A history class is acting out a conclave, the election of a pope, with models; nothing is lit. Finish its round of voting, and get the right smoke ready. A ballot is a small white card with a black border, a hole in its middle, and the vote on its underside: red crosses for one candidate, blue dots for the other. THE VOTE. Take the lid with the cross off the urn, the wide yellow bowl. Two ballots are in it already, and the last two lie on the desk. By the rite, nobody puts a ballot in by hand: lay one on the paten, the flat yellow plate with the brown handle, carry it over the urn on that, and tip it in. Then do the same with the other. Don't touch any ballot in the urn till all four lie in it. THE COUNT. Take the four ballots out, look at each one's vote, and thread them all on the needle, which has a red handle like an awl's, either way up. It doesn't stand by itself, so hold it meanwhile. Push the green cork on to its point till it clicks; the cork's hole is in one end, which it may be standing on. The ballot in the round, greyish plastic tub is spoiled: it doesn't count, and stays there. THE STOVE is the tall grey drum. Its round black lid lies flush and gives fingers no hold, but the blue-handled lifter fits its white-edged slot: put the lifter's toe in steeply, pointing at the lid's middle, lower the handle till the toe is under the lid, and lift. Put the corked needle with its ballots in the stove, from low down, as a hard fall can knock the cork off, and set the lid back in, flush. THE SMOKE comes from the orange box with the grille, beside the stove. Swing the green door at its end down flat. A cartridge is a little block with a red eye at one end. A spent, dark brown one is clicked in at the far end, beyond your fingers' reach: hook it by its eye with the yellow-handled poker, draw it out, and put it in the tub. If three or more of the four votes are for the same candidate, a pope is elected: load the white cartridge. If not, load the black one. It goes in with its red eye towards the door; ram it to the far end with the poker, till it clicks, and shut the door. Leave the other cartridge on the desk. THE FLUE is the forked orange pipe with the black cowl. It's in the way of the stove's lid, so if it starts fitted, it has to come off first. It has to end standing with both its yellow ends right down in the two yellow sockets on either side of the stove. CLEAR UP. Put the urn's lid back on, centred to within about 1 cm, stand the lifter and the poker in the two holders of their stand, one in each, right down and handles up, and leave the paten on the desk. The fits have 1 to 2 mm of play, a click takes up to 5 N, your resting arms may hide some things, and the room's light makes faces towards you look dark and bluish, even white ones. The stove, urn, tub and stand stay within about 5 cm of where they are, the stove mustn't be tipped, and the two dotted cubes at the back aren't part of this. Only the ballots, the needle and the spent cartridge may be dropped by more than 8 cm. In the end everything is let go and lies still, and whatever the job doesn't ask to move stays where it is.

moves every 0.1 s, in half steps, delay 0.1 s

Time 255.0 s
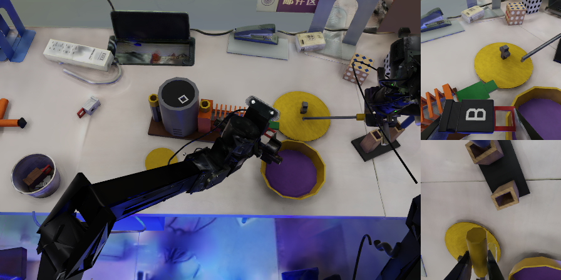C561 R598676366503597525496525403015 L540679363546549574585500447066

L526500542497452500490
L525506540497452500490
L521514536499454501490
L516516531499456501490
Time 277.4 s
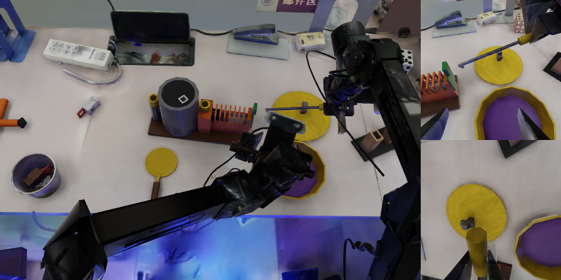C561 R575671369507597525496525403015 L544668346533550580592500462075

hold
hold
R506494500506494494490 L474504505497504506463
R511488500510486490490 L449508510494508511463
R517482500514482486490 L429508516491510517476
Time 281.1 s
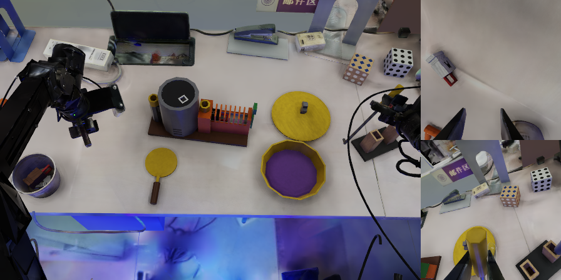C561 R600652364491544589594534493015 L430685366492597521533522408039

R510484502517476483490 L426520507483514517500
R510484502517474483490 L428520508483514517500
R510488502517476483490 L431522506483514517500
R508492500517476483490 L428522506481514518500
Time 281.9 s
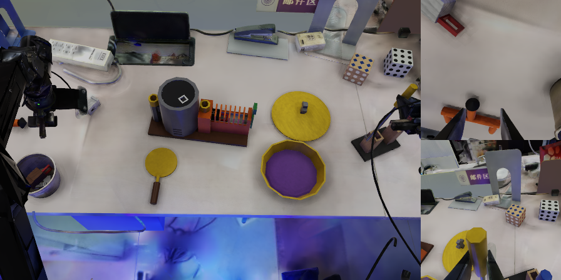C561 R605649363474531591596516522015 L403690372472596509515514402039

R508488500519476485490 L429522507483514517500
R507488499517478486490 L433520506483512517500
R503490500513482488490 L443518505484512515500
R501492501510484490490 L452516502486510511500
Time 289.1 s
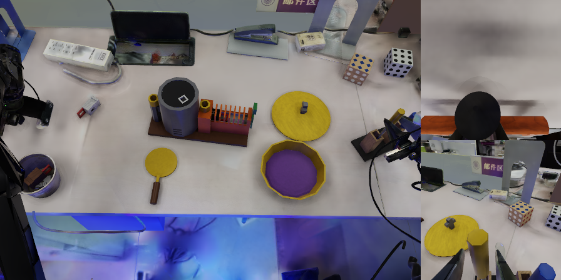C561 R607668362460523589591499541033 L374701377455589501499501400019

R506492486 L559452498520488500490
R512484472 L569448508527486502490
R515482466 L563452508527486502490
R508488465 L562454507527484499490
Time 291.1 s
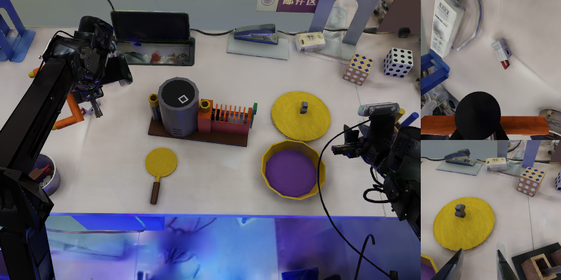C561 R587676362486550585599503514033 L435666379462583541536554424019

R478516524489514500500 L557448498523486489490
R481512524490512498500 L557448498521486488490
R483512522490512498500 L559448498523484486490
R483512519490512498500 L555452500521484488490
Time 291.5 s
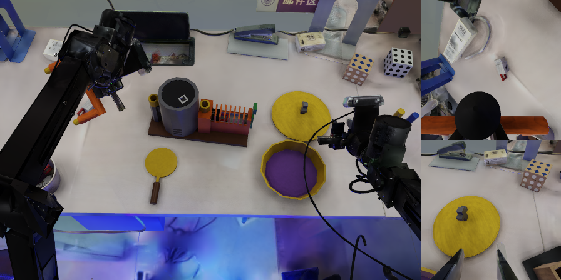C561 R582679367492556583600503508033 L447656380466580550546560435019

R484512518492510500500 L558460500520486486490
R484510518493510498500 L561462500520486483490
R484510518493510498500 L557460501522486485490
R486510517493510498500 L559460501522484482490
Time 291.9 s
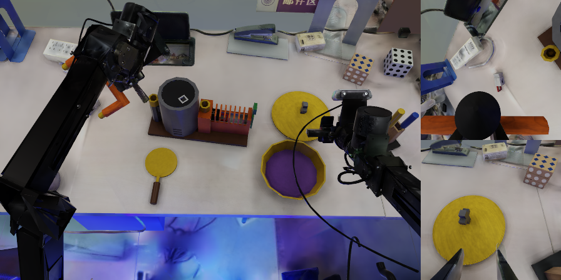C561 R578681370496560580600502503033 L460650380471577557556562445019

R488510517493510498500 L561460500522484479490
R490508515493508498500 L554466501520486481490
R487508515493508498500 L554466501520486478490
R487508515493508498500 L561466503523484475490
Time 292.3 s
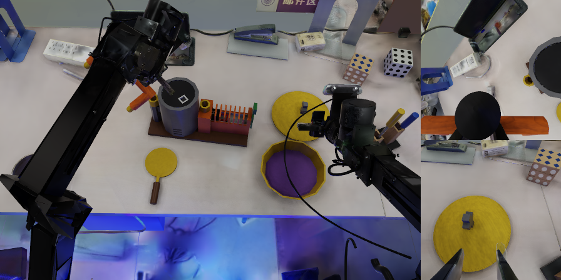C561 R575682373500563578600502499033 L472644380478573564567559455019

R491508511494508500500 L544472502519486479490
R494508511496508499500 L544476502519488476490
R491508514496508499500 L548476504522486471490
R487506515493508498500 L552478508526484464490
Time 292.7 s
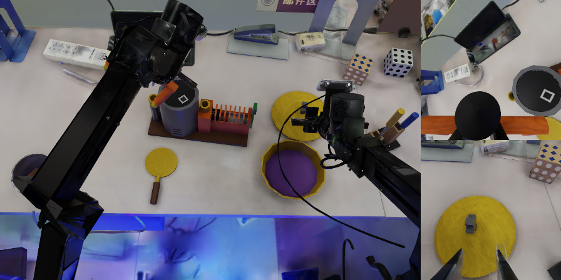C561 R572684376502565576600501496033 L481642381483570569578553466019

R488506514493508498500 L552476505529486458490
R490508513494508497500 L539482506529486455490
R491508511494506497500 L531486509528488454490
R494506511496506499500 L522498509525490454490
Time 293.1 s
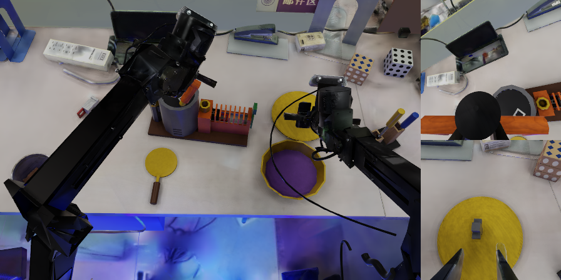C561 R569685378505568573600501493033 L489643380493564577590537477019

R496504510496506499500 L515506510524490452490
R497504508496506499500 L507512510521492455490
R496504507496506499500 L501514510518494461490
R499504504 L498516507512496469490
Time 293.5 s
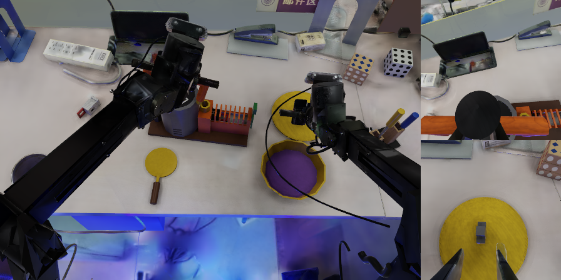C561 R568686380507570571600501490033 L490650381504557582597517484019

R500502503 L498498507513496476490
R501502504 L497488506512496480490
L496488504510498485490
R500500503 L493492504509498486490
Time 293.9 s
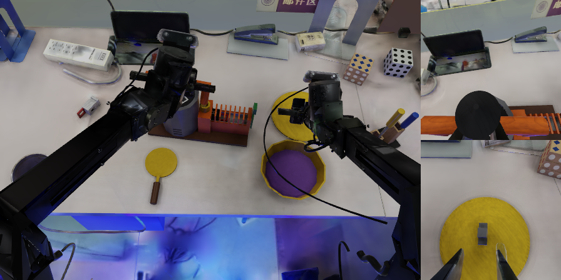C561 R568686381507570571599500490033 L489653381508554584599508485019

L493492504509498486490
R500500503499504499500 L494492506509498486490
R500502503 L496492504509498489490
L499486504507498490490
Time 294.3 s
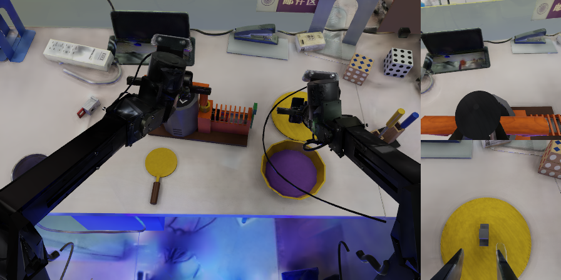C561 R567686381507571570599501489033 L488656381510553584599503486019

L500482503507498493490
R504498501 L500480503506498494490
R504498501 L500480503507498496490
L500480503507498496490
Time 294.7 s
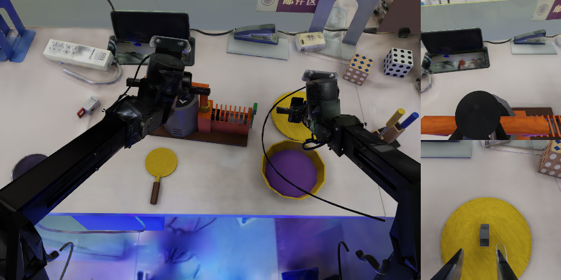C561 R567686381508571570599500488033 L488656381511553584599502486019

L500480503507498496490
L499484501504498496490
L499492501
hold
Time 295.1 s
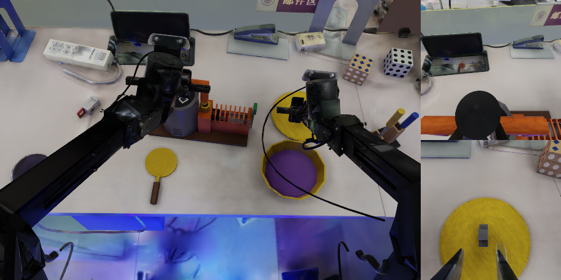C561 R567686381509571570599500488033 L488654382511550586599501487019

hold
hold
R501506504 L501506501503500500490
R500512508 L504512501507500502490
R503518514 L504510501
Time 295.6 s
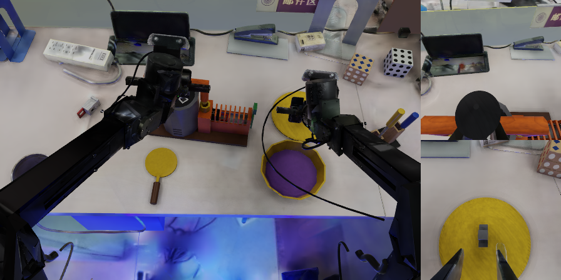C561 R567688381509571569599499488033 L488655382511549587599500488019

R504518518
R504518518
R504518518
R502514517 L501508499
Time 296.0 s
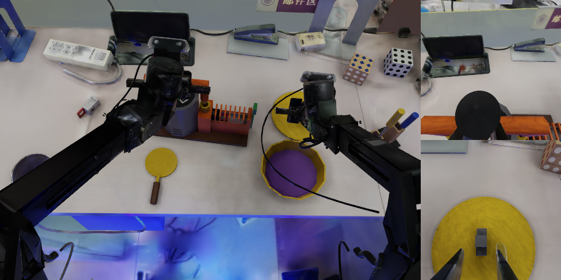C561 R568692384510571569599499487033 L488655382510548587599501488019

R500512517 L501514499
R498510516 L501518499
R500510514 L501518501
R501506510 L501514501
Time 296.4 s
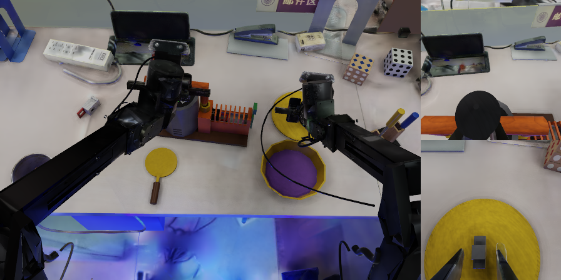C561 R568695386510571569599499487033 L488657382511547587599501488019

R500504508 L501516501
R500504508 L499520501
R500506508 L499524501
R498504507 L501520501
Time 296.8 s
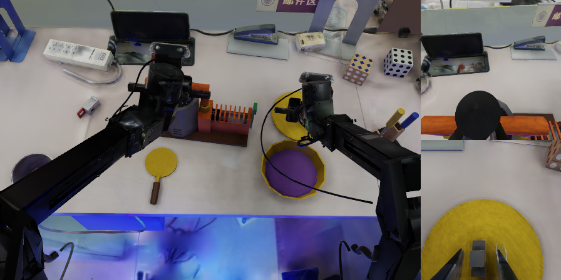C561 R569697387510571569599499487033 L488659382511547588599501487019

R499498504 L500512503
R499496504 L501508501
R499496504 L501508501
R499496504 L501508501
L501508501
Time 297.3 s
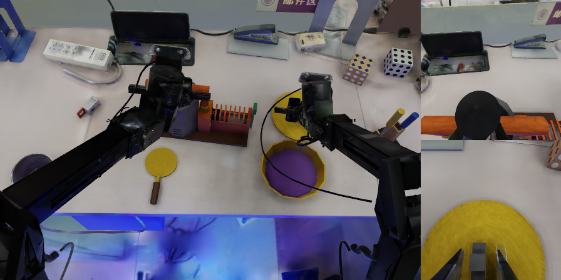C561 R568697388509571570599500487033 L488660382511547588599501487019

L500506500
hold
hold
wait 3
R500500500501500499467 L500502500499500499521
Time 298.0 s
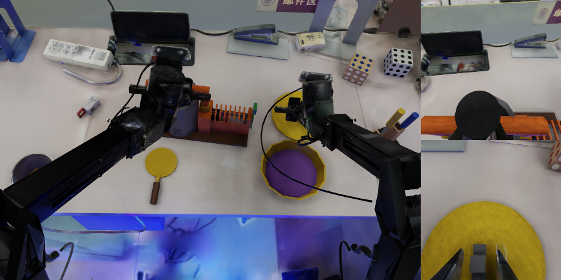C561 R568697388509571570599500488033 L488660382511547587599501487019

R500500500501500499467 L500502500499500499521
R501502499499500499480 L500502500499500499517
R500502497499500499489
R500502497499500499489
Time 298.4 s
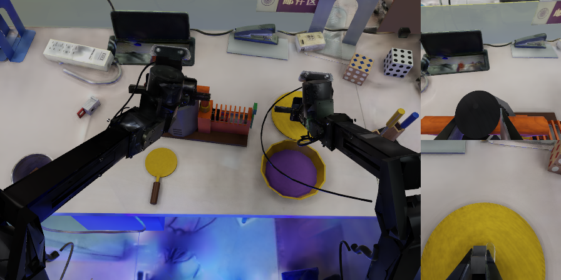C561 R568696388509570571599500488012 L488660382511547587599501487038

R500502497499500499489
R500502497
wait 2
L499492484
L498486472
L495480466
L498480474
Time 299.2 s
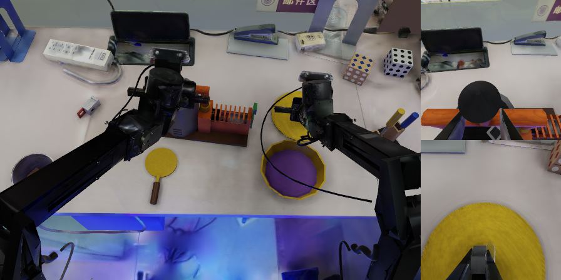C561 R568696388509570571599499488012 L488659379511548587599501487038

L496486479
L495490480
L496488482
L498488483
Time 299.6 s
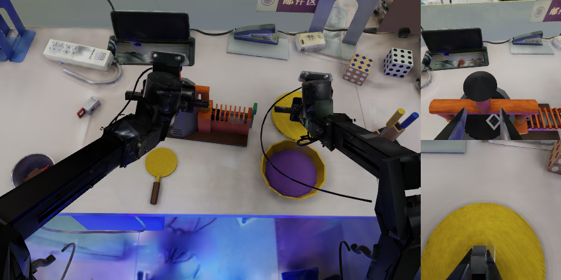C561 R568696388509570571599499488012 L488657375511548587599500487038

L496490482
L495490483
L496490487
L497492491
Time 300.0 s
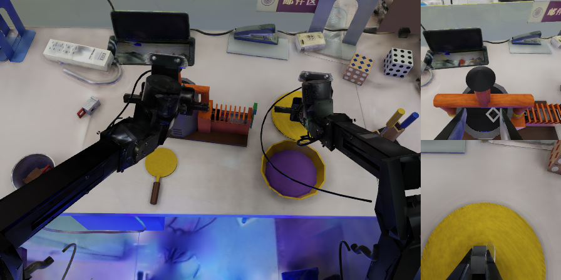C561 R568696388509570571599499488012 L488656373511548587599500487038

L497496494
L497496497
L497496497
L497496497
L497494497
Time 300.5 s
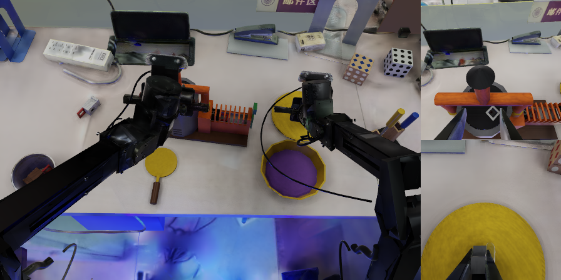C561 R568696388509570571599499488012 L487656373511548587599501487038

L497496497
hold
hold
hold
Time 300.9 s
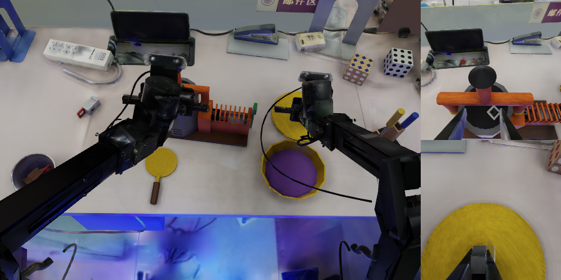C561 R568696388509570570599499488012 L487655372511548587599501487038

hold
R501478499
R501456499
R517432495501502501490
R531408498508506503490
R544398494511508503490
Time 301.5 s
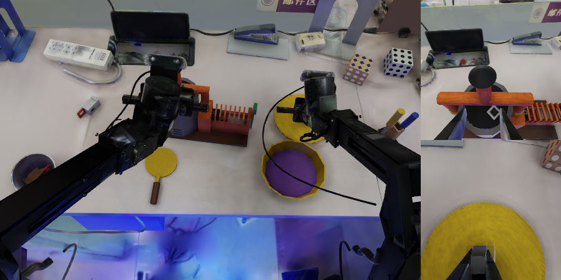C561 R571689384511574567599497488012 L487655372511548587599501487038

R548402490511508503490
R529422469508510503490
R508436453510510504490
R497454462510510504490
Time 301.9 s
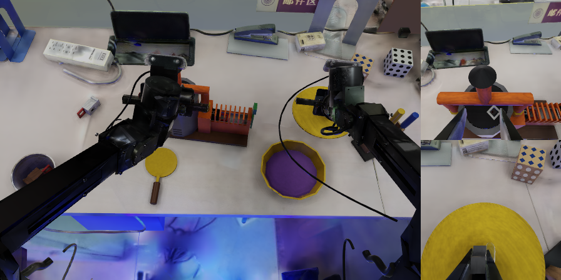C561 R578676377515573567598496482012 L487655372511548587599501487038

R485470462507512504490
R477478453508514503490
R471482450510514504490
R470484454511514506490
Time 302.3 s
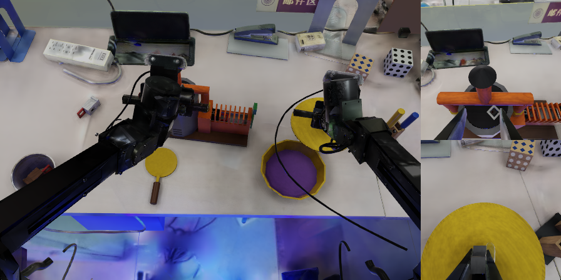C561 R574675366518574565597496477012 L487655372511548587599501487038

R467490454510516504490
R464494457510514504490
R461498457510516504490
R460498455510516504490
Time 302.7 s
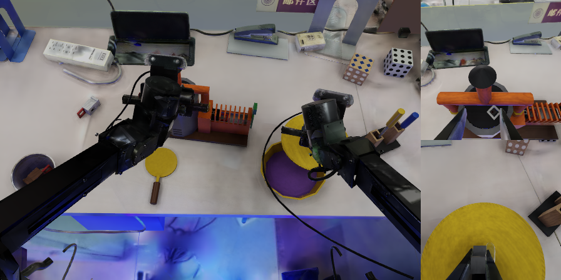C561 R567676355523573564596495472012 L487655372511548587599501487038

R463500458508516506490
R465502464510514507490
R469504471511514506490
R472504477510512504490
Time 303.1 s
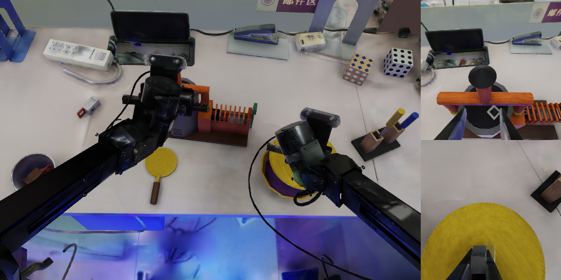C561 R560679345526573563594495467012 L487655372511548587599501487038

R483496491510510504490
R491502503510508504490
R496510507510508504490
R493512510510506504490
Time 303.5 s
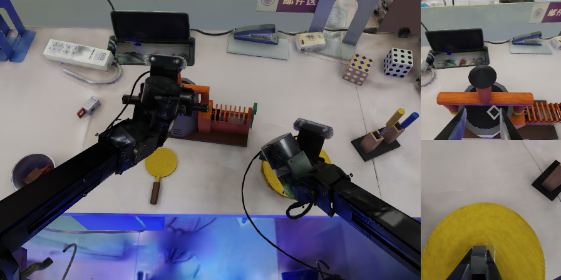C561 R558682342528573563593495465012 L487655372511548587599501487038

R493506513510506504490
R494496514510506504490
R495490515510504504490
R497488514510504504490
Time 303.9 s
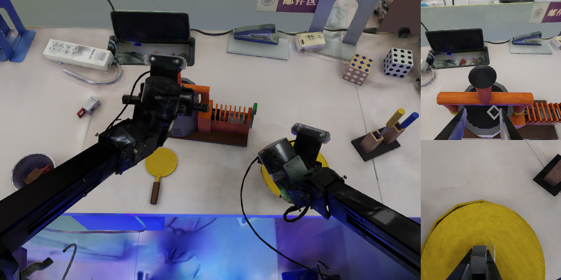C561 R558684342528573562593495464012 L487655372511548587599501487038

R497488514510504504490
R497496514510504504490
R497500514510504504490
R497502511507504504490
R497506508506502503490
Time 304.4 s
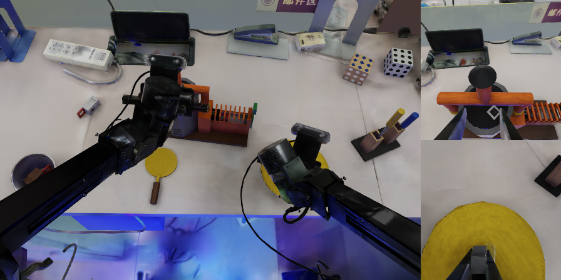C561 R558684343528572564593497463012 L487655372511548587599501487038

R497510508504502504490
R497510506
R496508504
R494508503
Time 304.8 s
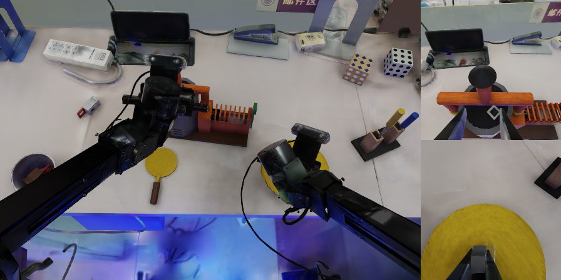C561 R558685343528570565593497463012 L487655372511548587599501487038

R496508501
R496506501
R496506501
R497504500
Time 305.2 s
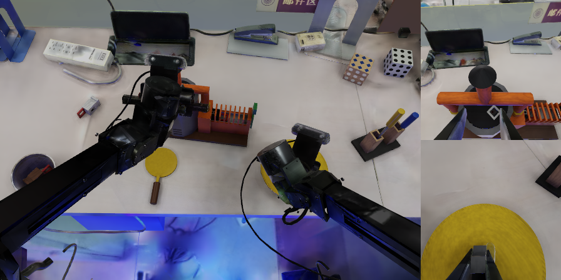C561 R557685344528570566592499462012 L487655372511548587599501487038

R496504499
R496504499
hold
hold
R499502499500500500521
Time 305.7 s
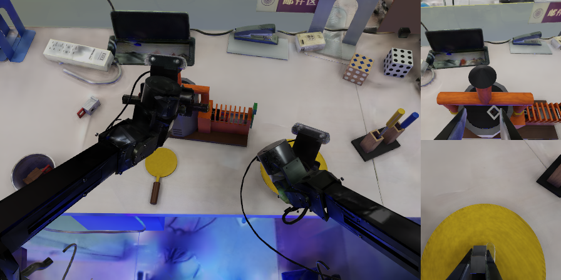C561 R557685344528570566592499462012 L487655372511548587599501487038

R499502499500500500521
R503498500501500499516
R504488504
R503488506
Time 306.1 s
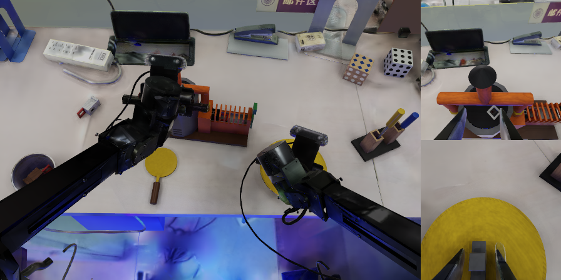C561 R557687343526572564593499463031 L487655372511548587599501487038

R503490506
R503492506
R501494504
R501496501
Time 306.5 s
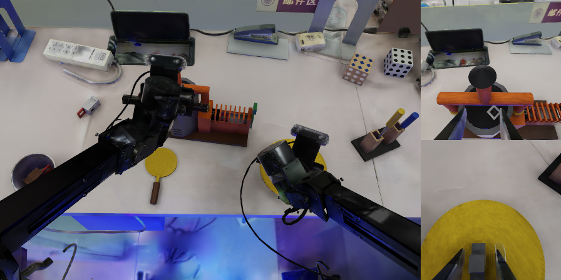C561 R557686343527571565593499463031 L487655372511548587599501487038

R497480491
R493462481
R491454476
R493458473
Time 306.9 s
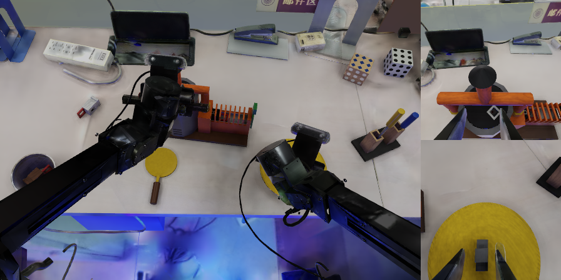C561 R556680342526570566593500463031 L487655372511548587599501487038

R499480482
R503496489
R503504494
R501504496
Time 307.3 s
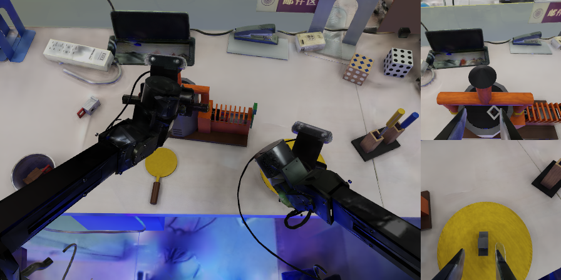C561 R555677340527570566593499463031 L487655372511548587599501487038

R503502497
hold
hold
hold
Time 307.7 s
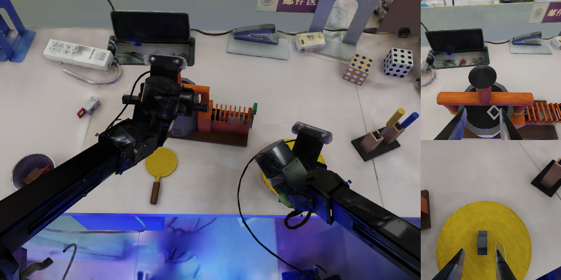C561 R555677339527571565593499463031 L487655372511548587599501487038

hold
hold
hold
hold
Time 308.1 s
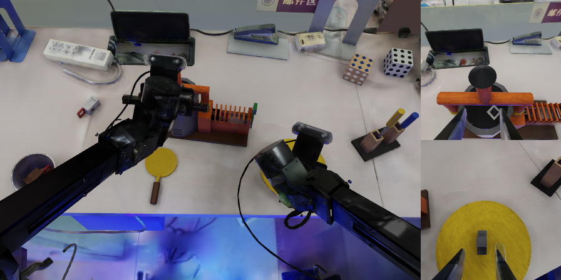C561 R555677339527571565593499463031 L487655372511548587599501487038

hold
hold
hold
hold
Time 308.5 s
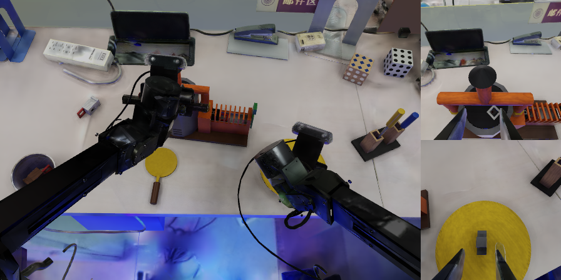C561 R555677339527571565593499463031 L487655372511548587599501487038

hold
hold
hold
hold
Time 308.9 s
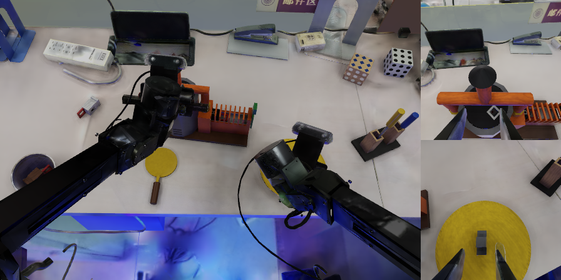C561 R555677339527571565593499463031 L487655372511548587599501487038

done
